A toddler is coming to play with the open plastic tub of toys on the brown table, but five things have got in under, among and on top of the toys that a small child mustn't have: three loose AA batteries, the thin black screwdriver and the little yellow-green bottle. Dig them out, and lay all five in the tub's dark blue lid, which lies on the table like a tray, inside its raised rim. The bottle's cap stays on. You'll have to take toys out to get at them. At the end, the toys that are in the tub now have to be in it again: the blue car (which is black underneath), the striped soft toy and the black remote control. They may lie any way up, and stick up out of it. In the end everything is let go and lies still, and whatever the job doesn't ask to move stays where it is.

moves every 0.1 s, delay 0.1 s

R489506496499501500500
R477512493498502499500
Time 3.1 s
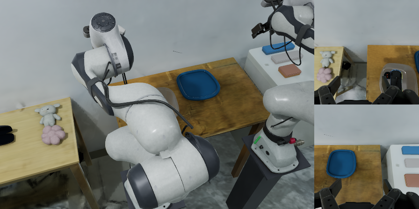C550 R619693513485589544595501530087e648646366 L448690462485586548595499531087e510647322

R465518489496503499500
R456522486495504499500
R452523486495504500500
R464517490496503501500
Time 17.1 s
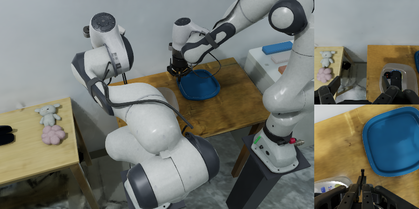C550 R533762513503600502600497497005e615628459 L448690462485586548595499531087e510647322

R535495533500497502495
R532505531500497502495
R530515528500497503495
R526522523499497503495
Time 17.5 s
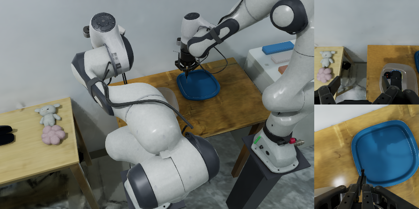C550 R543763523502600502600498497005e618628461 L448690462485586548595499531087e510647322

R516534515499497503495
R507543509498497502495
R500547505499497502495
R496539503499497502495
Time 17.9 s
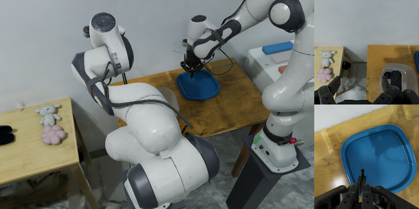C550 R549772527501600500600499498005e619630466 L448690462485586548595499531087e510647322

R495534501
R495527502
R495522503
R495519504
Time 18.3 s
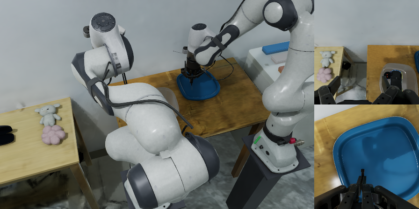C550 R549782526500600499600500499005e617635472 L448690462485586548595499531087e510647322

R494516504
R494514504
R494513504
R494512505
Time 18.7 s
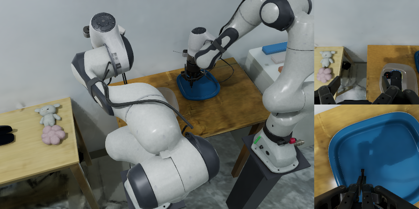C550 R550786525501600499600499499005e616637474 L448690462485586548595499531087e510647322

R494512505
R494511505
R494509505
R494506506
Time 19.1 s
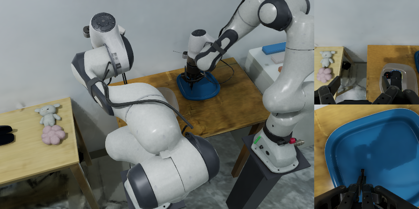C550 R550789525501600499600499499005e615638476 L448690462485586548595499531087e510647322

R493504506
R493502506
R493502506
R493502506
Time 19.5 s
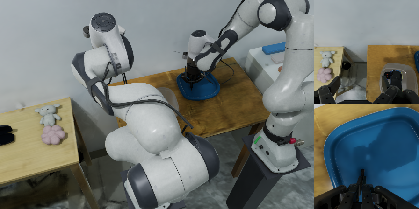C550 R550789525500600500600500499005e615638476 L448690462485586548595499531087e510647322

R494503505501500501516
R496503503500500501516
R498502502500500500516
R500501501500500500507
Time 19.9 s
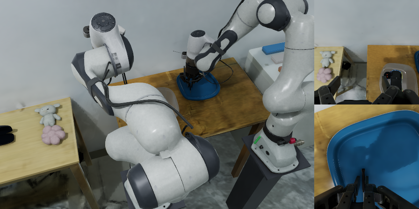C550 R548790526500600500600500500021e615639477 L448690462485586548595499531087e510647322

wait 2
R501498499
R501498499
R501498499
R501498499
R501498499
R501498499
R501498499
R501498499
R501498499
R501498499
R501498499
R501499499
R501499499
R501499499
R501499498
R502500498
R502500498
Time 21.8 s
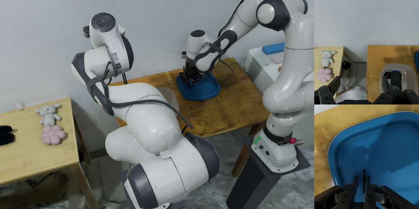C550 R548789526500600500600500500021e615639477 L448690462485586548595499531087e510647322

R502500498
hold
hold
hold
hold
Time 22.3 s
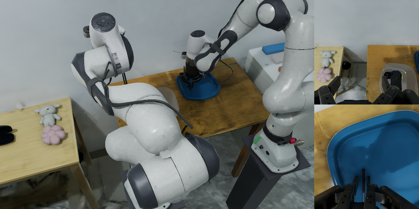C550 R548788526500600501600500499021e616637475 L448690462485586548595499531087e510647322

hold
R500486500
R500472500
R500449499
R500430498499498500500
R491426486500496500500
R483429476501495500500
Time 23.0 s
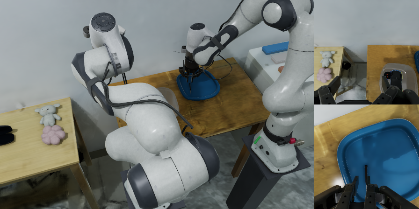C550 R546771526500600501600500498021e617631466 L448690462485586548595499531087e510647322

R475453465501495500540
R470475460500495501540
R468492461499496501540
R474501471498499501540
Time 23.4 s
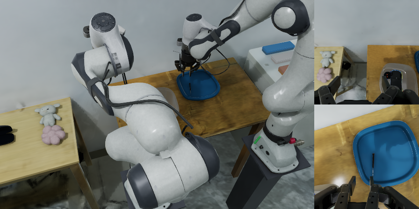C550 R539761516501600504600499503045e617626456 L448690462485586548595499531087e510647322

R472503473498500501540
R469502473498500502530
R464501469498499502518
R468502474498499502506
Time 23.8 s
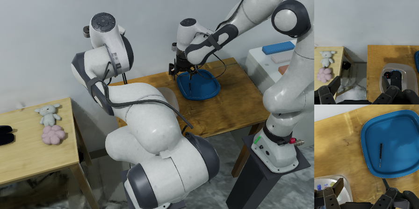C550 R532761508501600504600499503087e614625454 L448690462485586548595499531087e510647322

R466502473
R464502473499499501500
R459502471
R463502477
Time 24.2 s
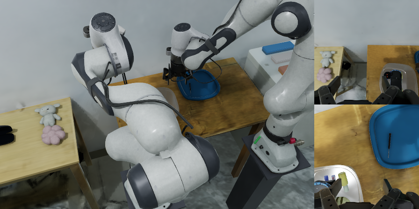C550 R525761498501600504600499503087e612626452 L448690462485586548595499531087e510647322

R461503477498498501500
R460504477498498501500
R456504474
R461505478
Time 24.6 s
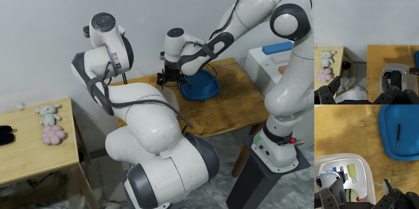C550 R517760490500600505600500504087e609626451 L448690462485586548595499531087e510647322

R460505476498498501500
R459505476
R458505475
R461505478
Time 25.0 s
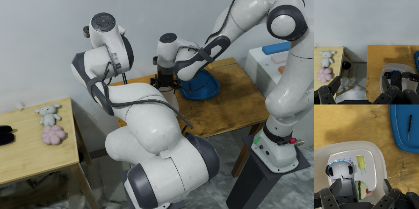C550 R508761481499600506600500505087e605628452 L448690462485586548595499531087e510647322

R465510483
R470514489498499500500
R474517493
R476517496
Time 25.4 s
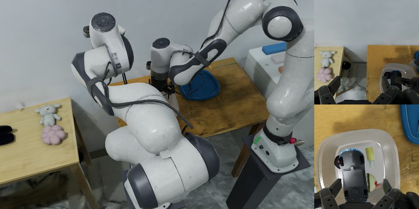C550 R502762475499600506600500506087e602630453 L448690462485586548595499531087e510647322

R478516497
R479514498
R480512499499499500500
R480511499
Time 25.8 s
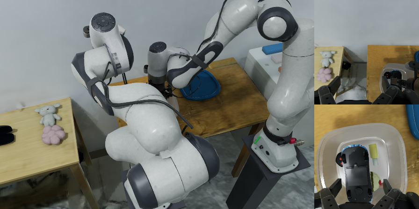C550 R500765473500600505600500506087e599632455 L448690462485586548595499531087e510647322

R481511499
R482511499
R484510501
R486508503
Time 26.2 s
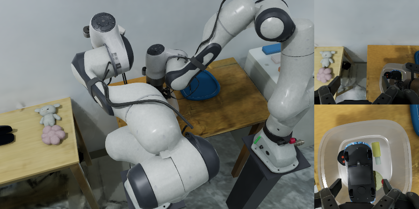C550 R498766471500600505600500507087e597633456 L448690462485586548595499531087e510647322

R487507504
R487506505
R489506504
R492505502
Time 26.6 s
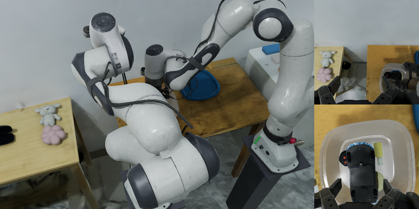C550 R496767472499600505600500507087e596634457 L448690462485586548595499531087e510647322

R495504500
R498501499
hold
R502497500
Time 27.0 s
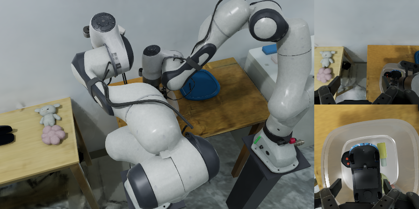C550 R494769472500600504600500507087e594636459 L448690462485586548595499531087e510647322

R503497500
R503497501
R503497501
R503497501
R503497501
R503497501
R503498500
R503499500
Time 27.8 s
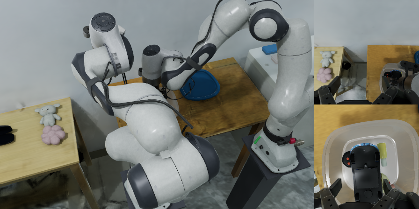C550 R494768473500600504600500507087e594636458 L448690462485586548595499531087e510647322

R503500499
R503501499
R503501499
R502501499
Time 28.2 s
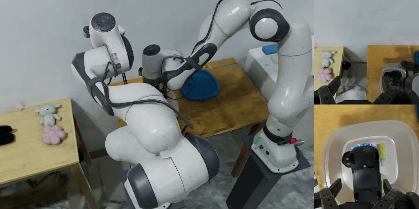C550 R494768472500600505600500507087e595636458 L448690462485586548595499531087e510647322

hold
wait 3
R499507501500498500500
R499514502500495499500
R499519502500495499500
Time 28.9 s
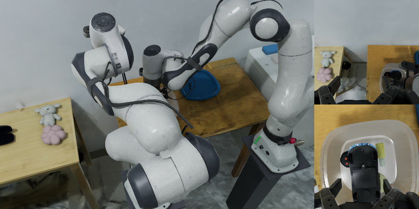C550 R495768473501600505600499508087e594636458 L448690462485586548595499531087e510647322

R497524500499495499500
R496526498499496500500
R495526498498497500500
R494523498498497500500
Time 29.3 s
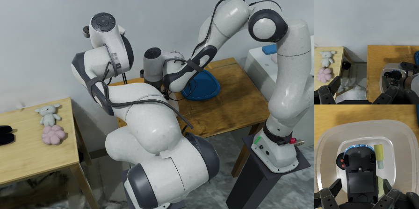C550 R497773473501600506600498510087e593637459 L448690462485586548595499531087e510647322

R494519498
R494517498
R495516498
R495516498
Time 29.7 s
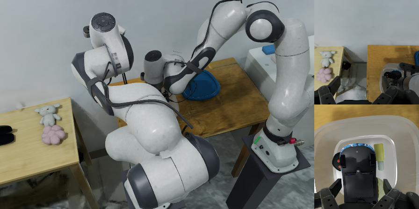C550 R497776473502600505599498510087e592639460 L448690462485586548595499531087e510647322

R496516497
R496514497
R495512497
R495510498
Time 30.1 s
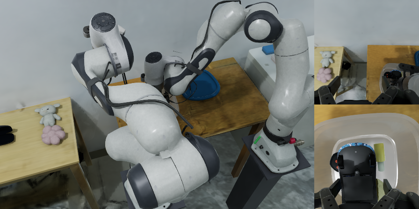C550 R498778473502600505599498511087e591639461 L448690462485586548595499531087e510647322

R494509498
R494509498
R494508498
R494508498
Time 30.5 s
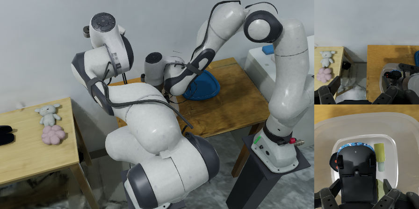C550 R497779473501600505599498512087e591640461 L448690462485586548595499531087e510647322

R495506499
R495503501500500501460
R495500502500500501460
R496498502500501500460
